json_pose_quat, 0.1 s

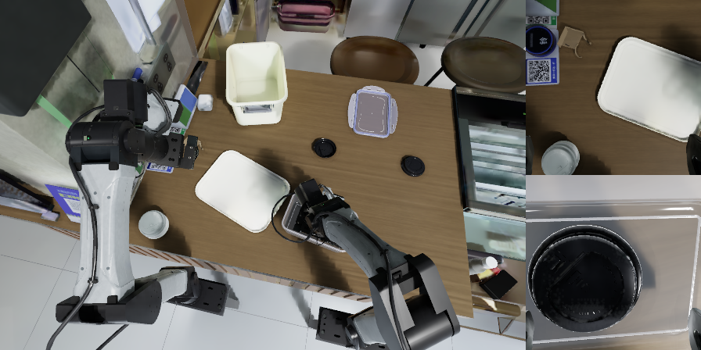R 240 -101 35, 17 -11 -98, -19 -98 8, 98. L 273 277 320, 49 1 -87, 1 -100 -1, 98. Camera -11 -10 873, 42 13 -90, 22 -98 -4
{"right": {"position": [0.240, -0.101, 0.035], "rotation": [0.048, 0.990, -0.094, 0.090], "gripper": 0.098}, "left": {"position": [0.273, 0.277, 0.320], "rotation": [0.006, -0.968, -0.006, -0.251], "gripper": 0.098}}

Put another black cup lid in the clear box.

{"right": {"position": [0.266, -0.100, 0.096], "rotation": [0.020, 0.988, -0.092, 0.121]}, "left": {"position": [0.273, 0.277, 0.319]}}
